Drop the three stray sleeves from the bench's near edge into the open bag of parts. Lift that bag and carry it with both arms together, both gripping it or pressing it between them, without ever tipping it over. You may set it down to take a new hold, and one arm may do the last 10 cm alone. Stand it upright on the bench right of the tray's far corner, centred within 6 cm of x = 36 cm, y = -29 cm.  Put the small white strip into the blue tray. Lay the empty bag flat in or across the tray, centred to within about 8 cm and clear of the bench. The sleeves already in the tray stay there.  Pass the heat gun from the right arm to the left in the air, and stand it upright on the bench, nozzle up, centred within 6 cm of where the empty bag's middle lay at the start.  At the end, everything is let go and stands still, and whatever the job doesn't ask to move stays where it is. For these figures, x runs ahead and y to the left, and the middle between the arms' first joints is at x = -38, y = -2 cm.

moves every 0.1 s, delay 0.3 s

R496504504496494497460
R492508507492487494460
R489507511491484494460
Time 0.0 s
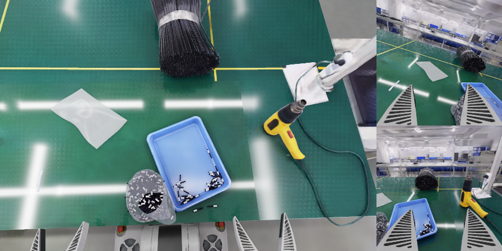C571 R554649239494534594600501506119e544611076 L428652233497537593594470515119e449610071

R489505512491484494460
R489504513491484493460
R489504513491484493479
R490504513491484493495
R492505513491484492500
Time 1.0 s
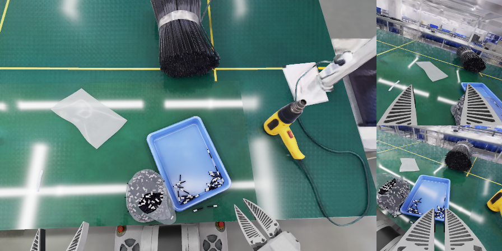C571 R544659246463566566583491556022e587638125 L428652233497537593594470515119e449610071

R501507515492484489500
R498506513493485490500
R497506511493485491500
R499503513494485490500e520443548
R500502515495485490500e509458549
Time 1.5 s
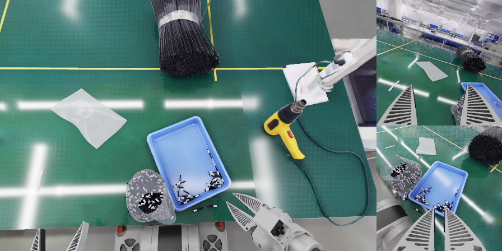C571 R540665248458581541563493577022e612619152 L428652233497537593594470515119e449610071

R502498519497485489500
R497497520498484490500e488493549
R493499515498483489500
R491501512498484489500
R491505507499485490500
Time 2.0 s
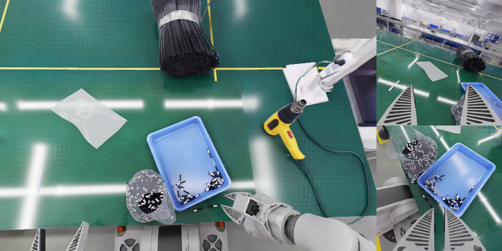C571 R538676247465592517539498592022e616603173 L428652233497537593594470515119e449610071

R491510502500486489500
R491515497499485489500
R491517495499485489500e484488531
R492517496500486490500e485487528
R493512503501489492500
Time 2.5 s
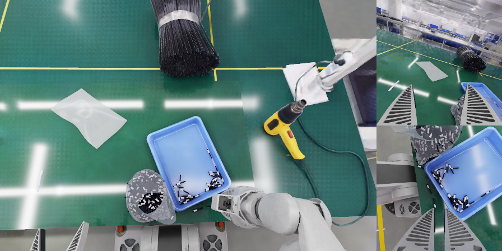C571 R536684245483598503512499599022e608603190 L428652233497537593594470515119e449610071

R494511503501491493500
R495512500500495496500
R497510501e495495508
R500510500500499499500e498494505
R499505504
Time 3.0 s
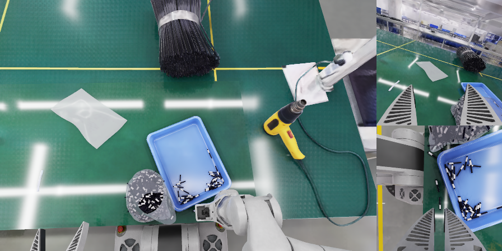C571 R534694242498600500492500600022e601600201 L428652233497537593594470515119e449610071

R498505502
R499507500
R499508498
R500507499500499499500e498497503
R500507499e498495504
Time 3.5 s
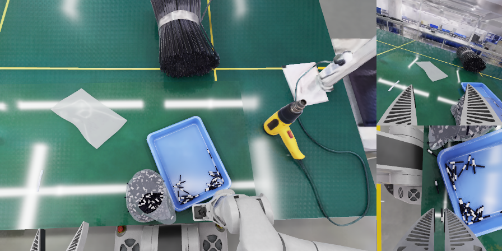C571 R534697242499600500491500600022e600599203 L428652233497537593594470515119e449610071

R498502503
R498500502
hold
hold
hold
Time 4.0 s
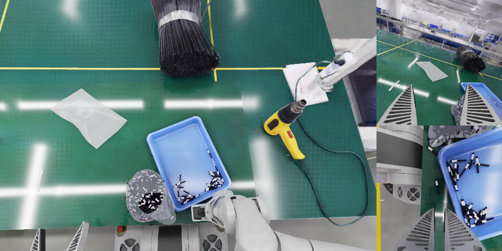C571 R534700242500600500491500600022e600598203 L428652233497537593594470515119e449610071

R508488503
R516476506
R525481511500499500500
R530492514
R520497511
R518499510
R519501508501499500500e509489492
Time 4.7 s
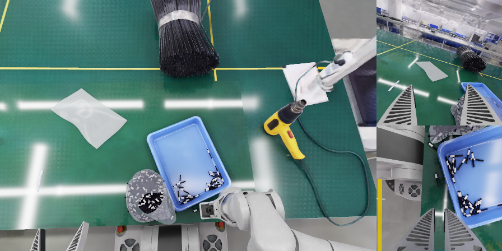C571 R540695244500600499489501599022e603593201 L428652233497537593594470515119e449610071

R520502509e509489492
R511497510
R506503505
R504509502
R503511501
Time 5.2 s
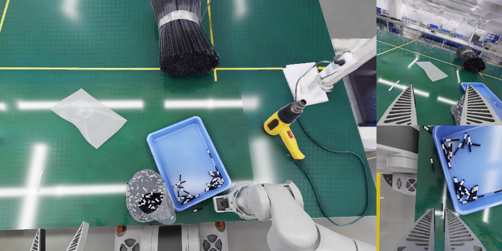C571 R549695248500600500488500599022e608589198 L428652233497537593594470515119e449610071

R502509500
R502508499
R502507500
R502507500
R501507500
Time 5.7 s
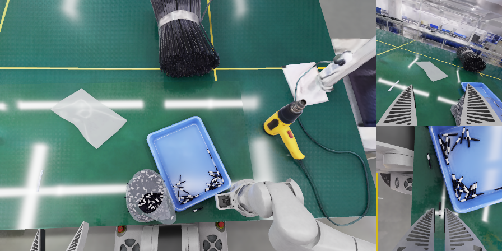C571 R550698250500600500489500599022e608590197 L428652233497537593594470515119e449610071

R501507499
R501504499
R501502500
hold
hold
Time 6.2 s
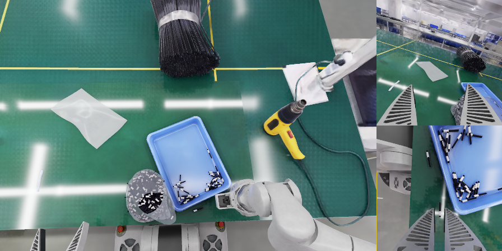C571 R551701250500600500489500599022e608591197 L428652233497537593594470515119e449610071

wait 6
R499505499
R499508499
R499507499
R500505499
R500504500
R500504500
R500504500
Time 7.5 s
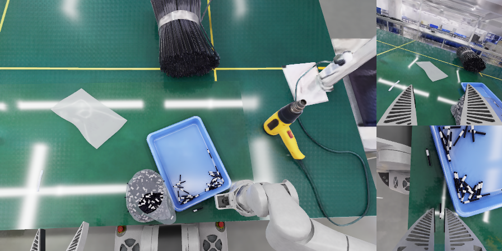C571 R551703249500600500488500599022e607592197 L428652233497537593594470515119e449610071

R500503500
R500502501
R499502501
R499502501
R500502500
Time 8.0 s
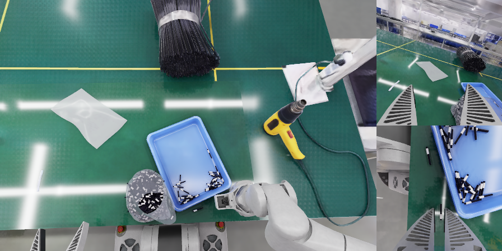C571 R551705249500600500488500599022e607593197 L428652233497537593594470515119e449610071

hold
R500501501
R500502501
R500502501
R500503501
R500503501
R500503501
R500503501
R500503501
R500503501
R500503501
R500503501
R500503501
R500503501
R500503501
R500503501
R500503501
R500503501
R500503501500500500484
R500503501500500500484
R500502500500500500493
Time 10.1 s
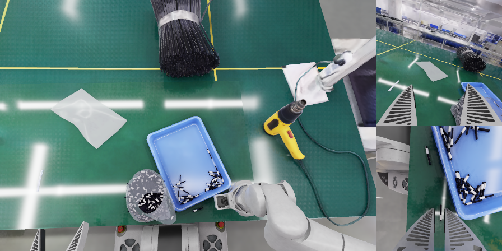C571 R551706249500600500488500599022e607594197 L428652233497537593594470515119e449610071

R501499499
hold
hold
R499477500
R498455500500501501500
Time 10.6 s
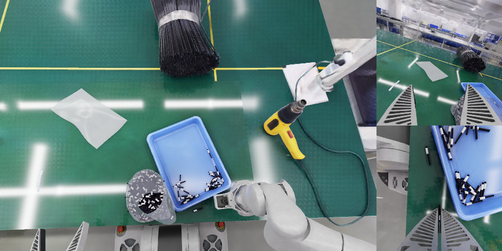C571 R551706249500600500488500599003e607593197 L428652233497537593594470515119e449610071

R488446504502504505500
R478446505503507509500
R473450502502509511500
R471453502502509512500
R470455501502509512500
R470456501502510512500
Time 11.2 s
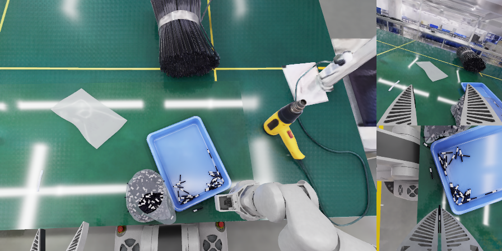C571 R543685248491600500494499600003e610587195 L428652233497537593594470515119e449610071

R470462500502509511500
R469469499502508510500
R469479498501507509500
R471488497501506508500
R470494497500505507500
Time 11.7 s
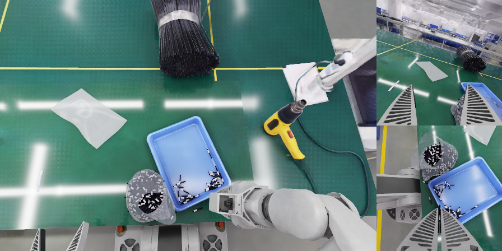C571 R526663248470595506509497599003e612584194 L428652233497537593594470515119e449610071

R469498497500505506500
R468501498500505505500
R469503497500504505500
R468504497500504505500
R467504497500504506500
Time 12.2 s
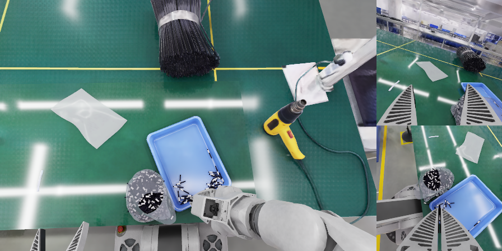C571 R510657247458590511520497598003e610586197 L428652233497537593594470515119e449610071

R480503498500502503500e496500504
R482501498500502503500e498497504
R479496504502502504500
R478498502502502504500
R487501498
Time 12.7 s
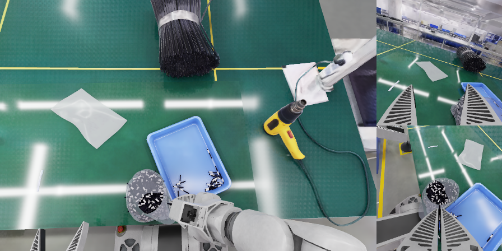C571 R497660245452587513526500597003e605591200 L428652233497537593594470515119e449610071

R489501497500501502500
R488500498e499497503
R488500498500501502500e499496503
R490496503
R493498501500501502500
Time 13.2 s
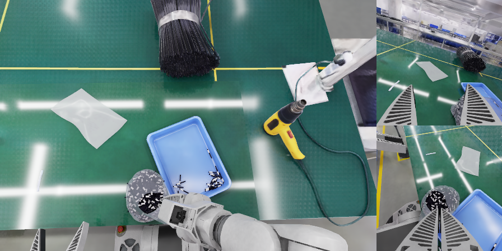C571 R489660245448584516529499596003e604592202 L428652233497537593594470515119e449610071

R493499499
R494500499
R493500499500501501500
R494501499
R496501498e501497500
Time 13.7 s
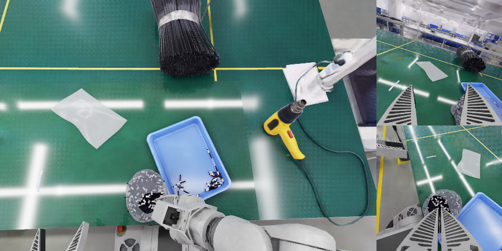C571 R485659245446583517530500595003e603591203 L428652233497537593594470515119e449610071

R498500498e502496500
R499496502
R500497501
hold
hold
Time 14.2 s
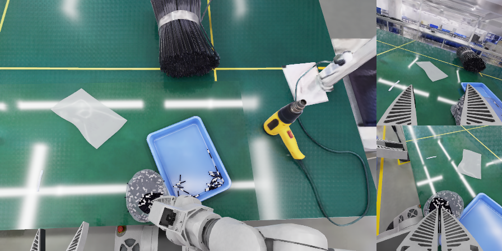C571 R483660245446582517531500595003e602591204 L428652233497537593594470515119e449610071

hold
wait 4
R500500500500500500540
R500500500500500500540
R500500500500500500534
R500500500500500500515
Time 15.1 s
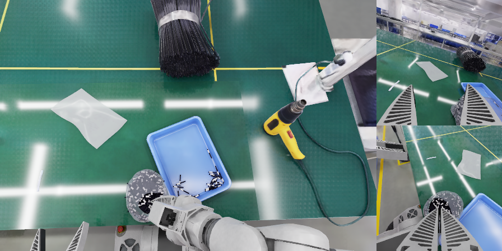C571 R483659245446582518531500595011e602591204 L428652233497537593594470515119e449610071

R500500500500500500507
hold
hold
hold
R513499497498504498500
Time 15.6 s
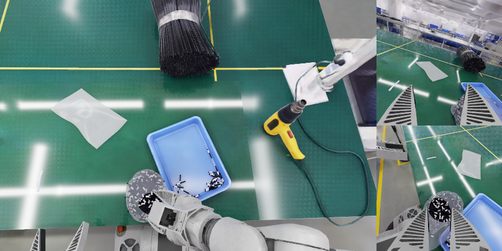C571 R483659245446582518531500595052e603590204 L428652233497537593594470515119e449610071

R527498495496509496500
R535498496496510494500
R536497497496510494500
R536499496495511493500
R537503495494512493500
R534508497494513492500
R533513497493515491500
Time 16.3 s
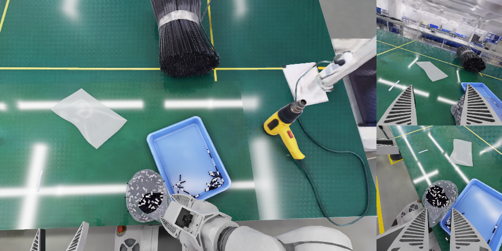C571 R496658242455587519546504589052e606587201 L428652233497537593594470515119e449610071

R525518499494515492500
R520522501494515492500
R514527499493515492500e492494510
R510530500493515493500e490493513
R507527504495514493500
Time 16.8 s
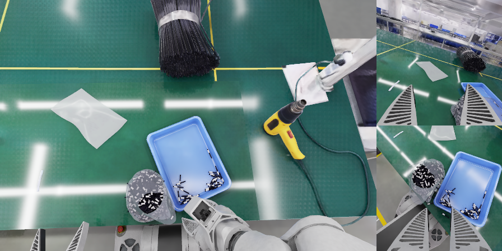C571 R512664240473595517567506574052e607583201 L428652233497537593594470515119e449610071

R507529503495514493500
R505533499494513493500
R505535497494512494500e483495517
R502518503498506496500
R500515503499503498500
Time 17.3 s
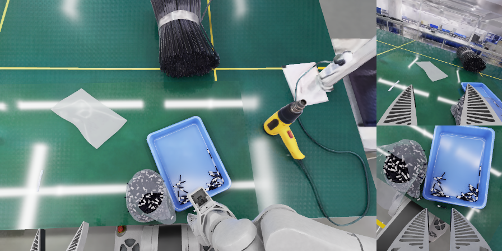C571 R518680239490599511584503554052e602583206 L428652233497537593594470515119e449610071

R501520500498503498500
R502524497498503498500e492494508
R501515497e494486507
R499506506
R500509505
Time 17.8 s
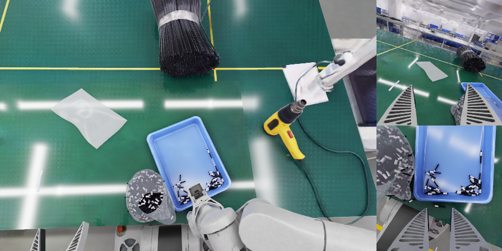C571 R519691239497600506590500544052e597583211 L428652233497537593594470515119e449610071

R501512500e495491505
R501512498e494486506
R499504506
R499504504
R501507501
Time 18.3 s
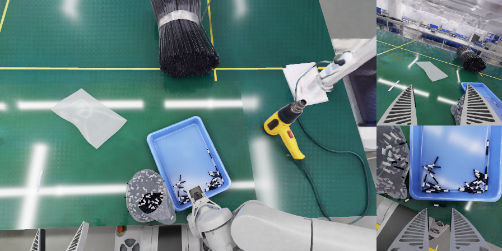C571 R519697238497600505590500543052e595579213 L428652233497537593594470515119e449610071

R501509499e494488505
R501509498e493485506
R499501505
R500500503
hold
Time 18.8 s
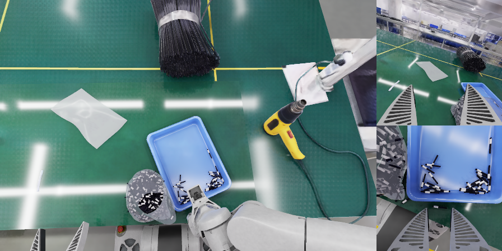C571 R519700238497600506590500543052e593576214 L428652233497537593594470515119e449610071

R501502499
R501502499
R501502499
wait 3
R500504500499499500500
R500508500499497500500
R501507499
R501506497
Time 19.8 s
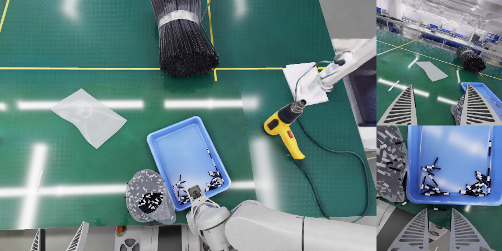C571 R519700240497600506590500544052e591574216 L428652233497537593594470515119e449610071

R501507498e496493503
R501505498e495491504
R499500504
R499502502
R500503500
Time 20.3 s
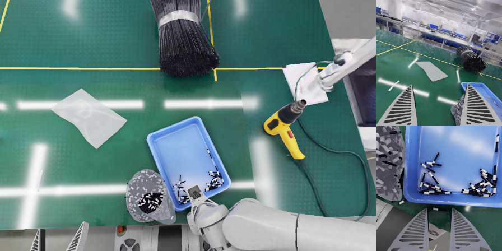C571 R519704239497600505589500546053e590574216 L428652233497537593594470515119e449610071

R500504500
R500504500
R500503500e497495502
R500502499e497493502
R499500502
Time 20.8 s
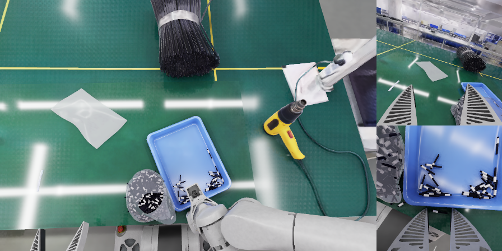C571 R519704240497600506589500546053e589573217 L428652233497537593594470515119e449610071

hold
R500501500
hold
hold
hold
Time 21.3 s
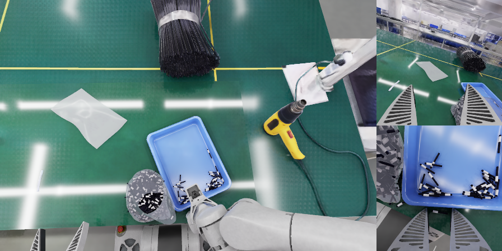C571 R519705239497600506589500546053e588572218 L428652233497537593594470515119e449610071

hold
R500501501500499500479
R500501501500499500479
R500500500500500500489
R500500500
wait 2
R500499499500500500506
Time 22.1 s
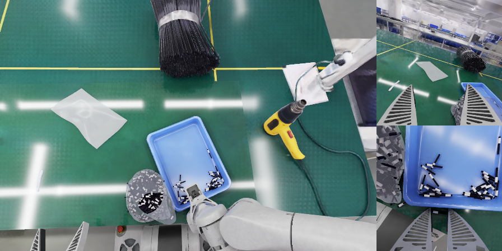C571 R519705240497600506589500546036e588571218 L428652233497537593594470515119e449610071

hold
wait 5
R499485501 L507502499501504504500
R499470501501499501500 L515504497502508508500
R500462503 L519507496503509509500e461486491
R498462503503496502500 L519507495503509510500e458487493
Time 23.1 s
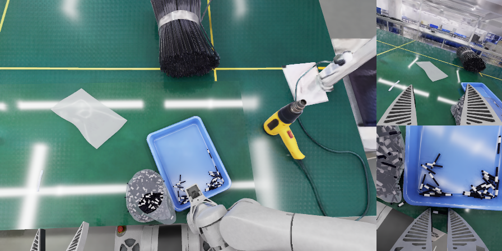C571 R519704239497600505589500546036e588571217 L428652233498537593595471514119e448609071

R495461504506494504500 L522508495502510510500
R494461503507494505500 L520507495502510510500
R493461503507493506500 L520507495502510509500
R493462504508492506500 L520507495503510509500
R493462503508493506500 L520506496503510510500
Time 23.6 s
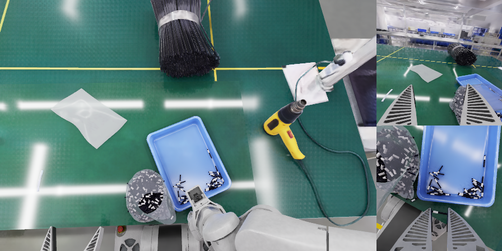C571 R517687240492599510586502551036e594561213 L437654232506533594599487499119e435605068

R489463503508492506500 L521507496503510510500
R485464504509491507500 L522506496503511510500
R486468503508492506500 L519506496502510509500
R480475504508493506500 L521506496503511511500
R473480506509492506500 L525508495504513513500
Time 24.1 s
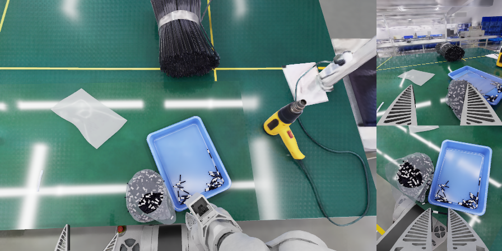C571 R513669241479595521579503562036e604555204 L446657231516531594598505482119e426604069

R467489505508492507500 L529508494504514514500
R466496504507493506500e496514508 L530508494504514514500
R469502502505494505500e493515512 L527507495504513513500
R475506500503495503500 L523506496504511511500
R478505500502496503500 L519505496503509509500
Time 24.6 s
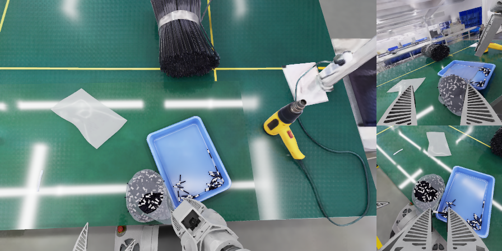C571 R500658244465588532569502572036e607555201 L458661229528531591589527463119e418605071

R487503501502498502500 L511503498502506505500
R490502501502498501500 L509502498501505504500
R489502501 L509503498501505504500
R488502501502498501500 L509502498501504504500
R491502501e498509503 L507502499501504504500
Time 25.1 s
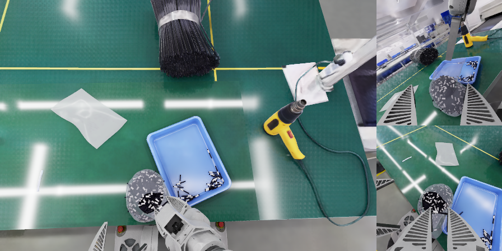C571 R490659245459584534565501576036e604560205 L467663227537533587577542451119e411607075

R493502500501498501500e499508502 L506502499501503503500
R495504499 L505502500501502503500
R496504500500499501500 L505502499501502503500
R494503500501499501500 L503502499501502503500
R494502500 L503502499501502502500
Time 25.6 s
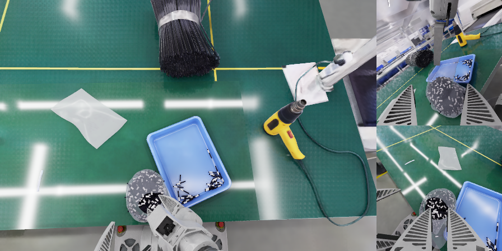C571 R485659245456583535563500578036e602561207 L470664226541534585571548447119e409607077

R496502499 L503501500
R498501499
hold
hold
hold
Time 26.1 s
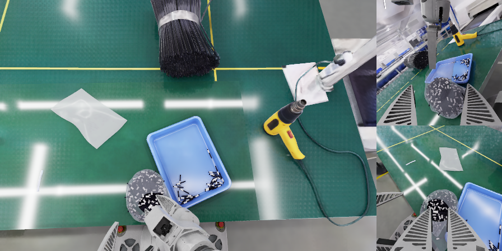C571 R483660245455582535562500578036e601562208 L472665226542534584568550446119e408608078

R499500500500499500514
R499500500500499500512
R500500500500499500508
hold
hold
hold
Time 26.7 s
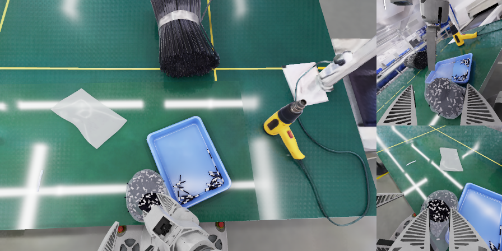C571 R483660245455582535562500578047e601562208 L472665226542534584567551446119e408608078

R506500500500508503500 L503502506
R512499499499516506500 L506505513
R515500494497519508500 L507507516
R515500494497519509500 L506507516
R515501494497519509500 L506506516
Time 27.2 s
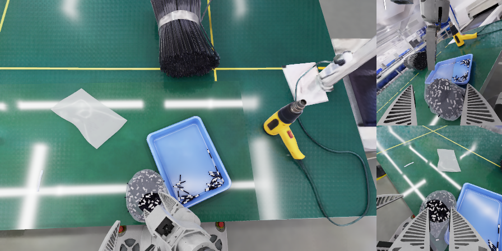C571 R485659246455581539567501574047e603564206 L473665228542534584567550446119e408610079

R514501495497519508500 L506506515
R514501495497519508500 L505506515
R514502494497519508500 L505507515
R512510496496518508500 L506506515
R510517498496517507500e495505507 L506506515
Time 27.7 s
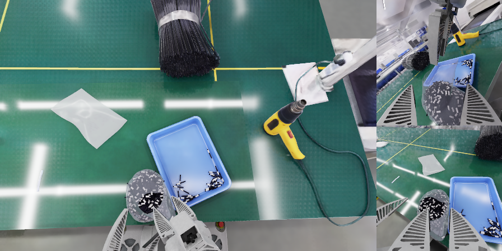C571 R492658245459576550586514549047e610573198 L477668235542534584567551446119e409619085

R505521500497510504500e491498514 L505506514
R497513506501503502500 L504505512
R496512506 L503504509
R499511500e493496510 L501503505
R499509500e493492510 L501503504
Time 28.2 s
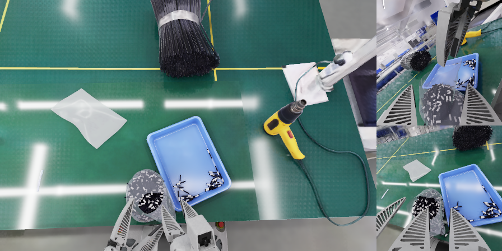C571 R497664245465575556593525526047e610578198 L480671242542534584567551446119e411627091

R498504504 L502503504
R499506503 L501503505
R500507501 L501503504
R499507501e493493510 L501503503
R499507501e491490512 L501503503
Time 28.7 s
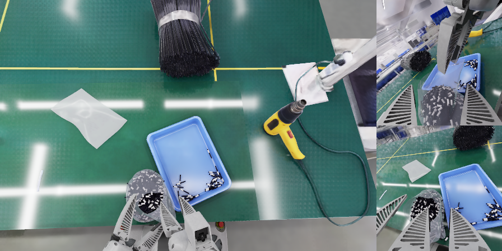C571 R495668247464574557593525526047e607577202 L481672244542533584567551446119e412629094

R498504503 L501503503
R499504502 L500503502
R501503500 L500502501
R501502499e497495504 L500502500
Re497495504
